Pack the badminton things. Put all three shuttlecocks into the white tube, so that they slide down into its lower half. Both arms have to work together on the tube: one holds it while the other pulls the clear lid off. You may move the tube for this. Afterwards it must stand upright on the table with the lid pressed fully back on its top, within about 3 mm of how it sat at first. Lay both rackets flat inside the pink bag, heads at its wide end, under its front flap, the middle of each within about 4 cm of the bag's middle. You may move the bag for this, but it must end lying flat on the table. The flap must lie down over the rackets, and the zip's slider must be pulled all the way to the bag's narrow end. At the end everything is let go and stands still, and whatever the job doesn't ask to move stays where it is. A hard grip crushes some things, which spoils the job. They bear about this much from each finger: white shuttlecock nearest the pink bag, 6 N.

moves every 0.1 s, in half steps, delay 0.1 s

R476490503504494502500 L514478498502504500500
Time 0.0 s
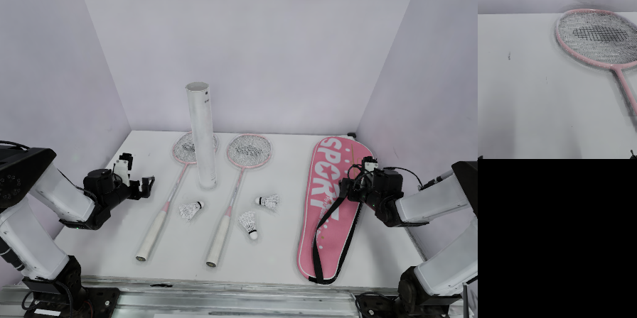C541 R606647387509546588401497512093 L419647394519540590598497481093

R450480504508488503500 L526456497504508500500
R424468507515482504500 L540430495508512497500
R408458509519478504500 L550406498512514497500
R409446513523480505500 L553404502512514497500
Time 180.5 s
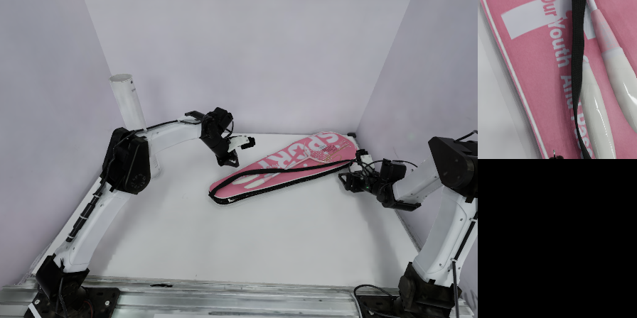C541 R611654406480542588402499478066 L504651405545589510523500403000

R527506523505478495500 L492522485497504510500
R522508517504480498500 L495514489499504506500
R520508512502484500500 L497518488501504506500
R509504509502484502500 L497524488499504506500
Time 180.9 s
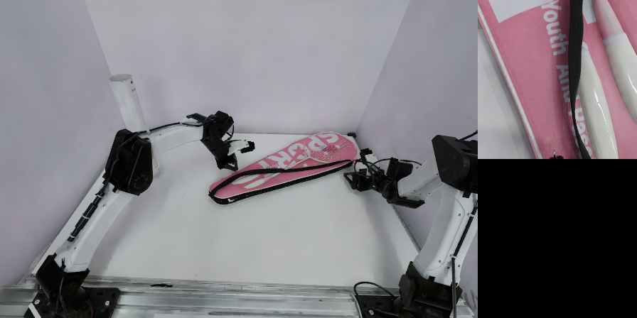C541 R617656410478542588403502474066 L503654405543590509523499403000

R505502509502484502500 L497522488499504506500
R505502507502486504500 L499514490
R505500507502486504500 L499516490
R505500507500488504500 L497522488499502506500
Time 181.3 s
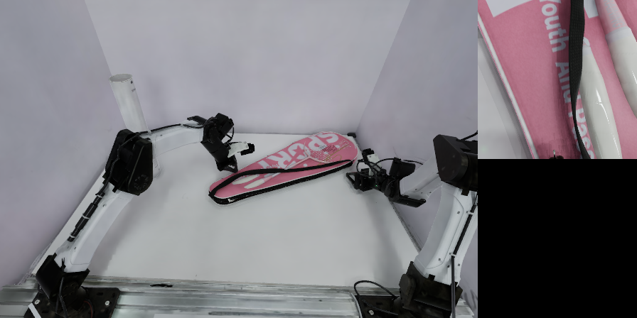C541 R620658411477542588404503473066 L503656404543590509523499403000

R505498507500488504500 L497520488501502506500
R505498505502488504500 L497520488501502506500
R498498502502488504500 L497512490
R494500499500488504500 L494512487499502506500
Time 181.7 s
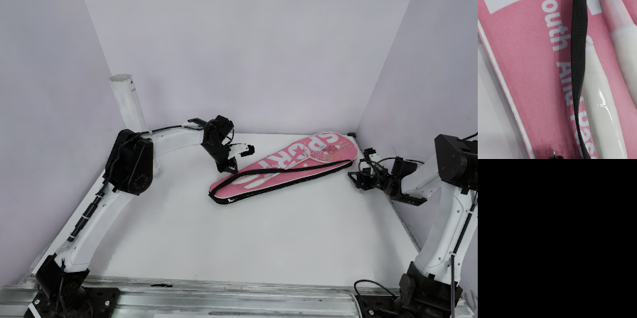C541 R622658412477542588404503473066 L503657405544589510522500403000

R490496499502488504500 L492514485497502508500
R490492501502488504500 L492512483497502508500
R490492501502488504500 L492512483497502508500
R490492501502488504500 L492512485497502508500
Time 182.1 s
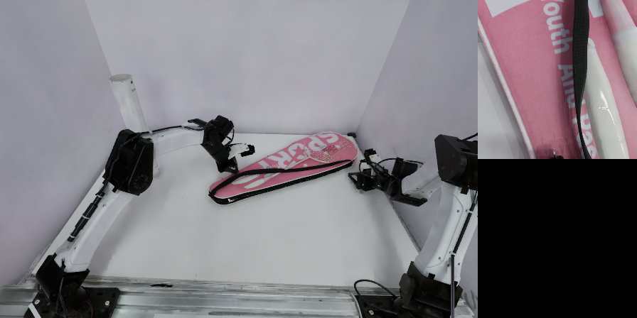C541 R622659412476542588404503473066 L504657405544589510522500403000

R492494501502490504500 L492512485497502508500
R492498499500492502500 L492512485495502507500
R494500497 L492512485495502507500
R496502498 L492510485495502505500
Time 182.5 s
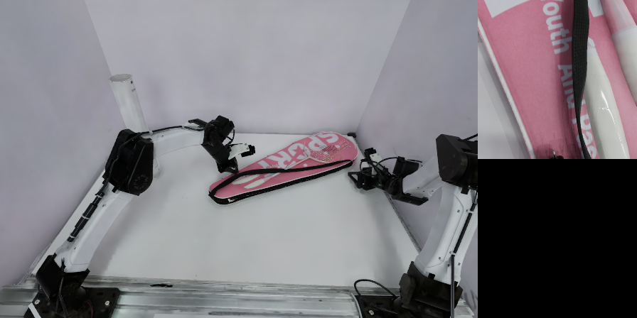C541 R621658412472541587405502468066 L504657405543589511522502402000

L492510485493502505500
L492510487493500505500
L495508489494500503500
L495510489494500503500
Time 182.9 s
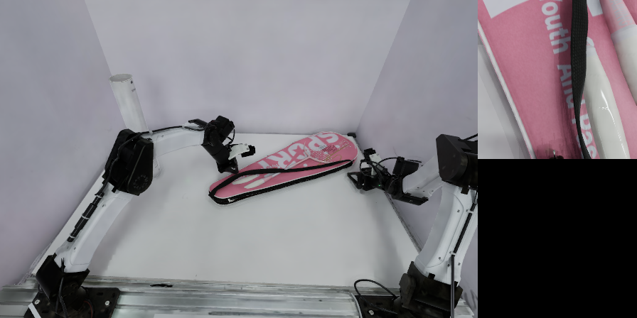C541 R620658412471541586405501468066 L504657405543589512521502402000

L495508489494500503500
L495508489494500503500
L495508489494500503500
L495508489494500503500
L495508491494500503500
L495508493494500503500
L495508493
L495508493
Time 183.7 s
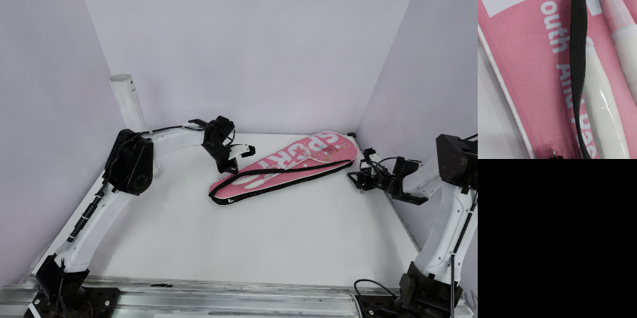C541 R621658412471541586405501468066 L504657405543590511521502402000

L495508493
L495508495
L495508495
L495508495
L495508495
L495508495
L495508495
R498498518500494500500 L495508495
R494498537500490500500 L495508495
R490500548500490500500 L495508495
R479508543498490502500 L495508495
R466516534497492504500 L495508495
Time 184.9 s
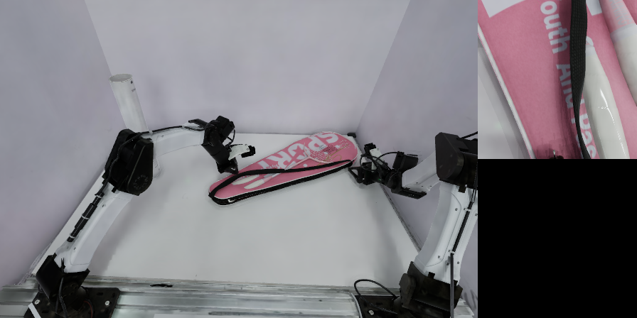C541 R623656420471539588406504467066 L504657404543590511521502402000

R458516535495492505500 L495508495
R465512524494494503500 L495508495
R477508513494496503500 L495508495
R467506494 L495508495
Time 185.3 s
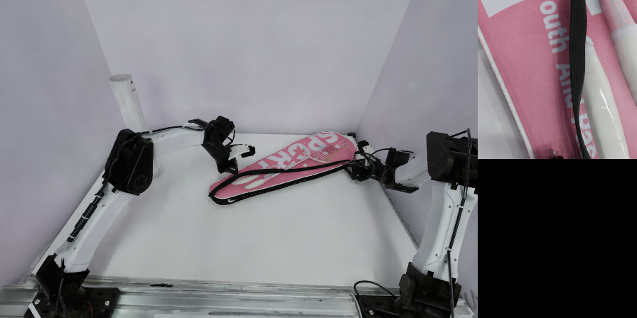C541 R619657424469540586407503464066 L504657404543590511521502402000

R448504484 L495508495
R426504475 L495508495
R413502466 L497508494
R411490464 L498508496
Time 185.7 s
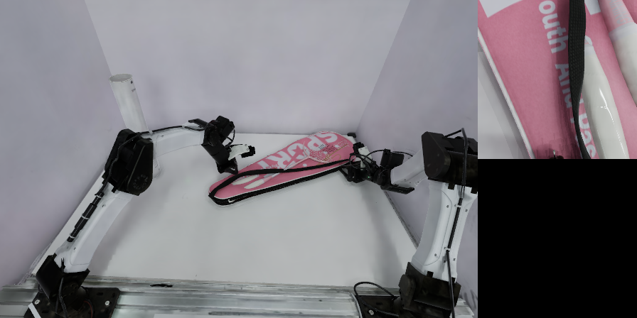C541 R613661422469543585406502465066 L503657404542590511521501402000

R409480467504498503500 L498508496
R405482465504496503500 L498508498
R405482463506496503500 L500508498
R398482460506494503500 L500508500
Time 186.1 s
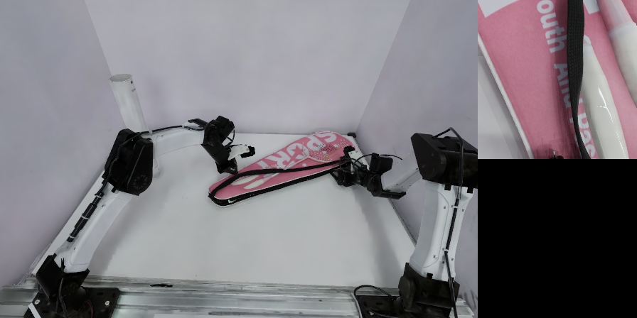C541 R603661418470543585406501466066 L503657404542590510521501402000

R392480457504494502500 L500506500
R398480460504494502500 L500508500
R396480458504492502500 L502508502
R394480456504492503500 L502508502
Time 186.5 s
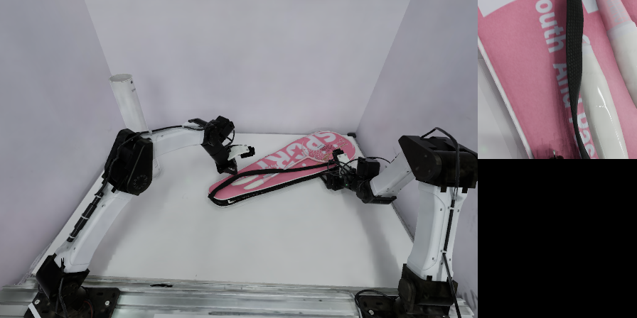C541 R591661414471543585406501467066 L503657403542590509521500402000

R402480457506494503500 L502506504
R398480456506494503500 L502506504
R396480456506494503500 L502508504
R402478457504494502500 L503506506
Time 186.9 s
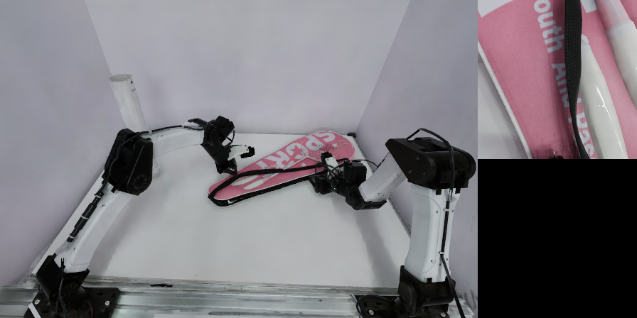C541 R580661410471543586406501467066 L503657403541591509521500402000

R400478456504492503500 L505506505
R398478452504492503500 L505506505
R406478455504494503500 L505506505
R402478453504494503500 L505506507
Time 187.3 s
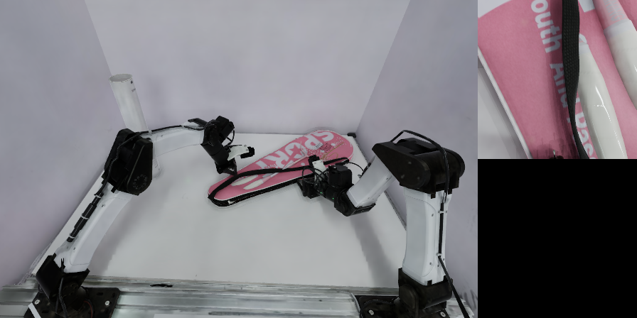C541 R566661404470543585406502467066 L502657403541591509521500402000

R402478453504494503500 L505506507
R408478457504494503500 L507506507
R406478455504494503500 L507506507
R404478455504494503500 L507506507
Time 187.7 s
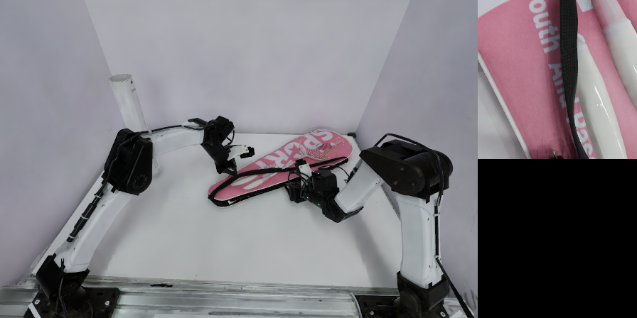C541 R553661399470543585406502466066 L502657403541591509521500402000

R410478458504496503500 L507506507
R409478461505496505500 L507508507
R405478463505496505500 L507508509
R412476468505498505500 L507506509
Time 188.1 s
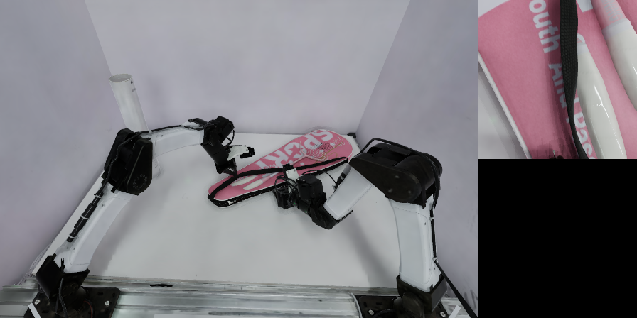C541 R541661393469543585407503464066 L502657403541591508521499402000

R408476469505498505500 L507506509
R404476471505500507500 L507508509
R410476475505500509500 L507506509
R406476475507500509500 L507508509
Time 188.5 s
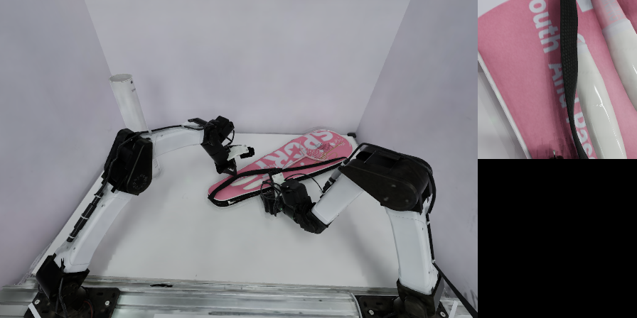C541 R529661387469544584407503464066 L502657403541591508521499402000

R402476473507500509500 L507508509
R406476475507500509500 L509506509
R400476472505498509500 L509506509
R397474468505496507500 L509508509
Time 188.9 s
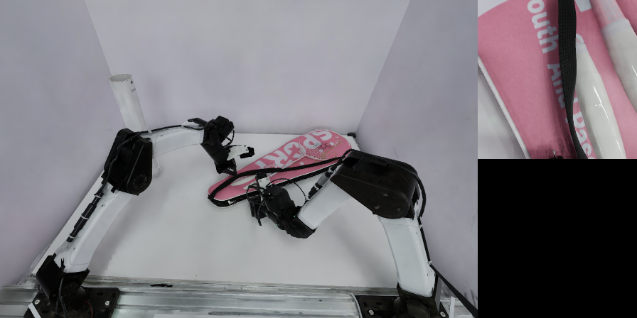C541 R518661383470543585406504465066 L502657403540591508521500402000

R419476478505496507500 L509508509
R417474476505496509500 L509506509
R412474474505496509500 L509506509
R402474470505498509500 L509508509
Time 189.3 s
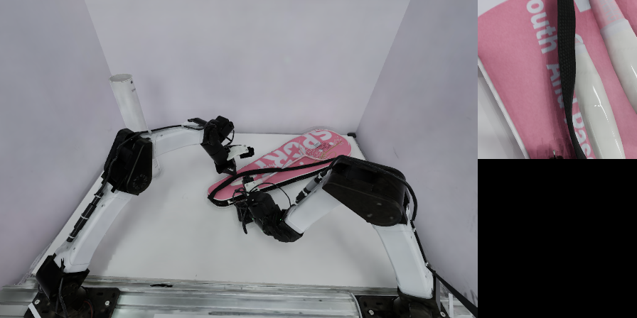C541 R508661379470544585407504465066 L502657403540591509521500402000

R391474467505498509500 L509508509
R391474465505496509500 L511508507
R393474463503496510500 L513506507
R399474466503498510500 L515506506
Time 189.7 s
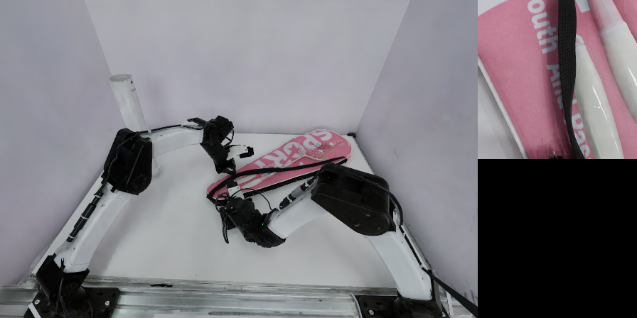C541 R493661374469543585407504464066 L501657403540591509522500402000

R406474469503500510500 L515506506
R435474480503500510500 L515506506501502494500
R463474492503502510500 L515506506501502494500
R484474502505502507500 L515506506501502494500
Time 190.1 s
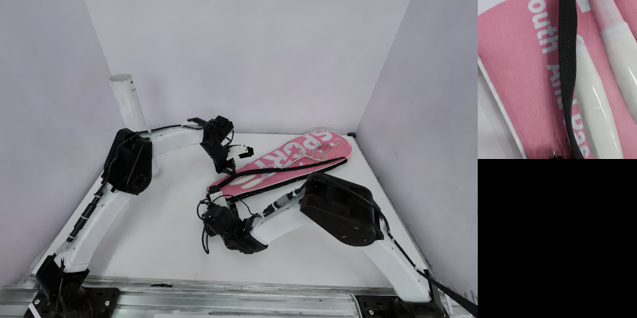C541 R483661369468544584407504463066 L501657403539591509522500402000

R484474502505502507500 L515506506501502494500
R484474502505500509500 L515506506501502494500
R484474502505500509500 L515506506501502494500
R500472500505500509500 L515486506501502494500
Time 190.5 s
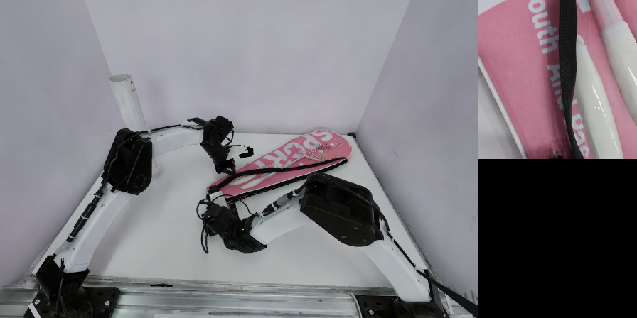C541 R483661369468544584407504463066 L501657403539591509522500402000

R516472500505500509500 L515464506501502494500
R528460481505500509500 L515442504501502494500
R539452459503500506500 L520422512507500491500
R547442438 L508418503514494482500
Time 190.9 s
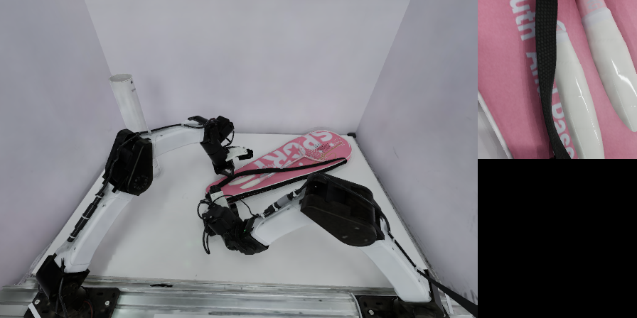C541 R485660368467542584407502463066 L499657397533594500521493403000

R541434425 L496412497523488475500
R539456437 L498412504527488471500
R544478448499506494500 L498410504530484468500
R554498459497508488500 L513412521540480461500
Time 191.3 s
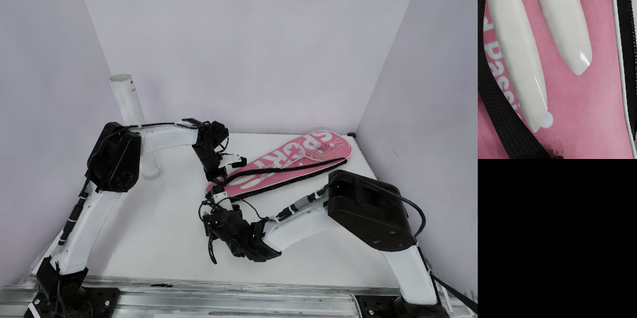C541 R485647359461537584408496460066 L491656386530595495524488404000

R561506458496508484500 L503414510541476459500
R556504463496506486500 L515408526540480461500
R547502474497504488500 L520408534544478461500
R543508487499504488500 L522408536545478458500
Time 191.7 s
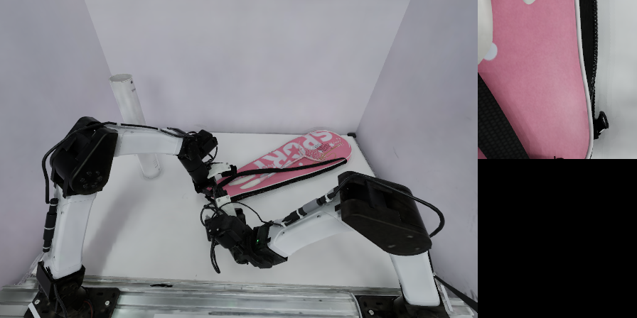C541 R487646354463538585408497461066 L484657376532595498530488405000

R541518493498504486500 L506412515544474461500
R541520493498504486500 L515408528540478463500
R539520493496504486500 L520406536544478461500
R539520493496504486500 L525406541545478458500
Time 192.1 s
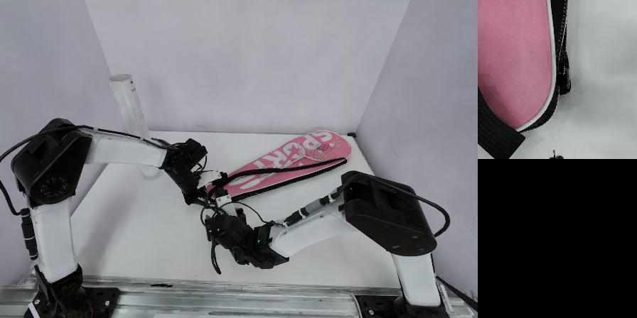C541 R488646354463538585408497461066 L478656367535594504537490408000

R536516494499504488500 L514414529542478461500
R522506497499504494500 L520408534542480461500
R510500499 L534404552542482461500
L539408558540484461500
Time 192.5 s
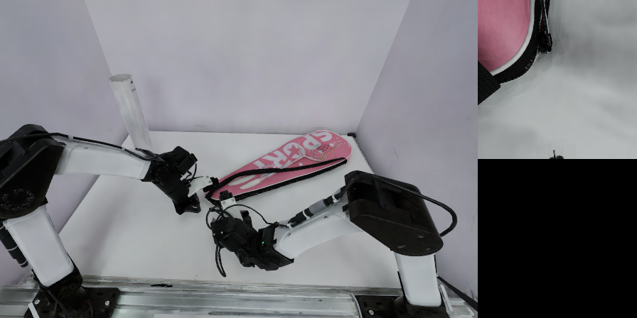C541 R492648353467541585407501463066 L472656360536593508542492410000

L539414558538484463500
L537418554538486465500
L537416556538486465500
L541414557538488465500
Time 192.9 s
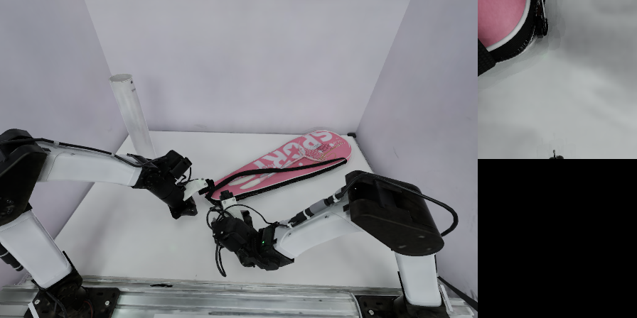C541 R493648353467541585407501464066 L470656357537592511545492411000

L541414559536488465500
L541414559536488465500
L541416559536490465500
L544416563536490465500
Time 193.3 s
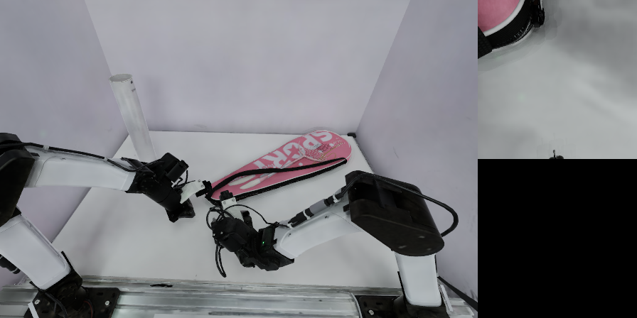C541 R492648353467541585407501464066 L468655355538592513547493412000

L548416567534492468500
L551416570534492468500
L551418570534492468500
L551416570534492468500
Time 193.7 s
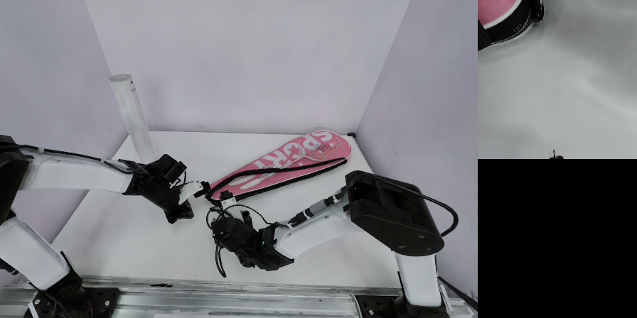C541 R492648353467541585407501464066 L468655354538591514548493412000

L551418570534492468500
L548420567533494470500
L546430561529496472500
L538444552525498477500
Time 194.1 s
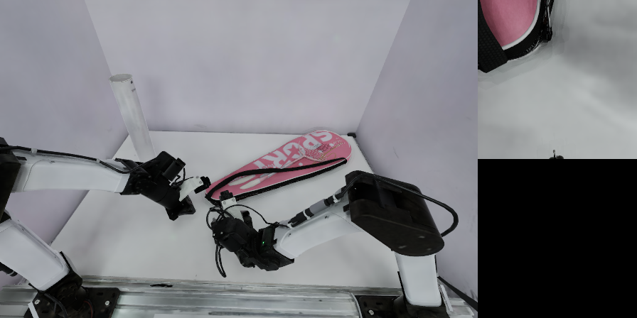C541 R492648353467541585407501464066 L470651357542588519549495413000

L533456542520498481500
L524470531514500486500
L517478522511500491500
L512486515507500493500
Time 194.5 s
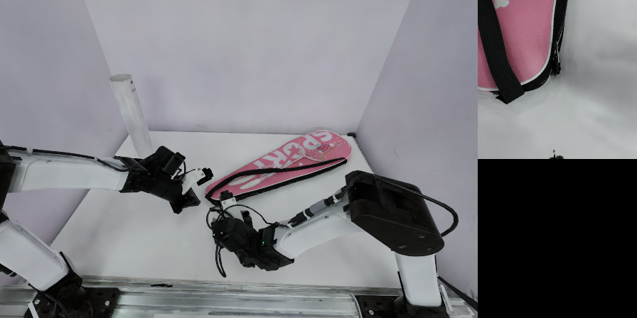C541 R492648353467541585407501464066 L474646361548584526549498413000

L505496507
hold
L498504498
L496506498
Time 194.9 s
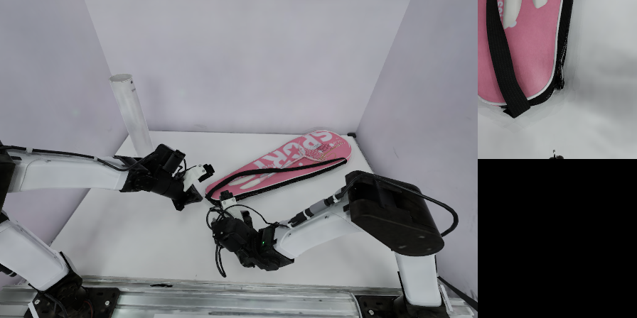C541 R492648353467541585407501464066 L476644363551581529549500413000

L496506497
L496506497
L498506496
L497506494
L497506494
L497506494
L498506496
L498506496498500502540
L498506496498500502540
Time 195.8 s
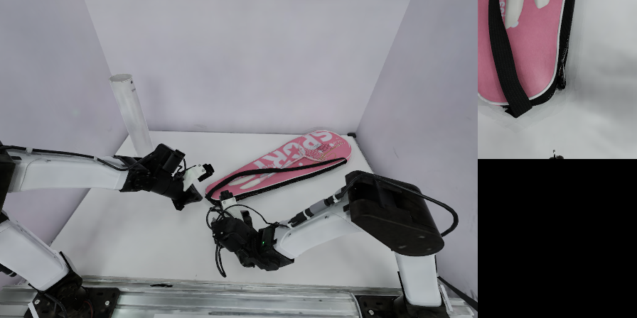C541 R492647353467541585407501464066 L475644364551581529550500413005

L498506496498500502540
L498504496498500502532
L498504496498500502527
L498504496498500502513
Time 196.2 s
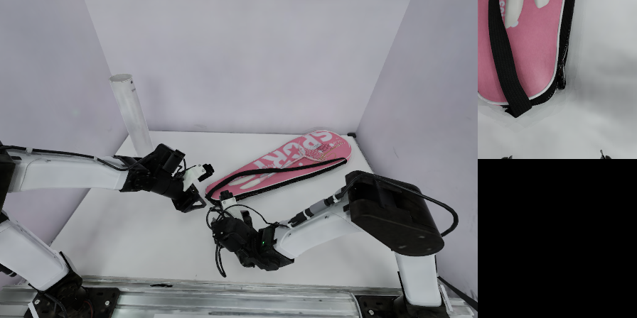C541 R492647353467541585407501464066 L475644363550582529550500413069

L500504496
hold
hold
hold
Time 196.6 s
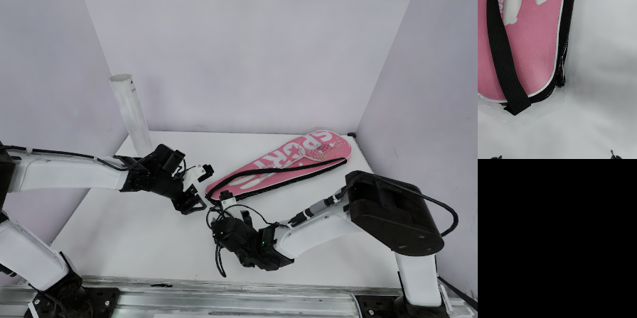C541 R492647353467541585407501464066 L475645363550582528550499413069

hold
hold
hold
hold
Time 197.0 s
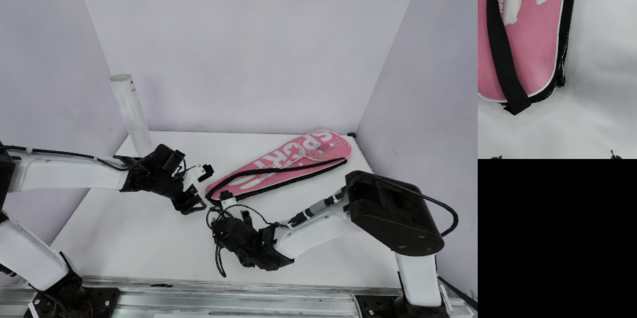C541 R492647353467541585407501464066 L475645363550582528550499413069

hold
hold
hold
hold
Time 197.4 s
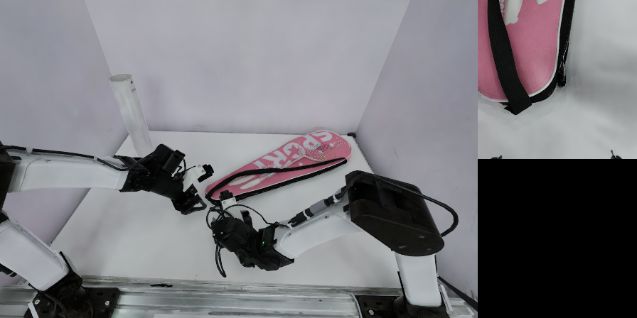C541 R492647353467541585407501464066 L475645363550582528550500413069

hold
hold
hold
hold
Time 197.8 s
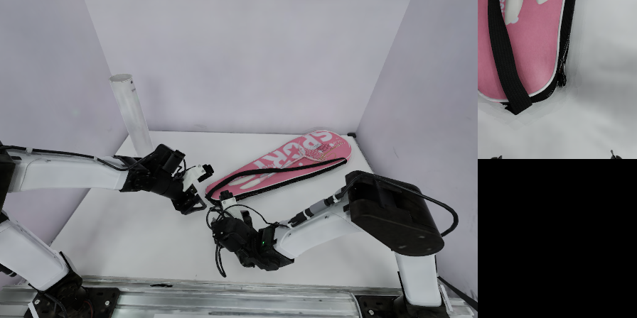C541 R492647353467541585407501464066 L475645363550582528550500413069

done
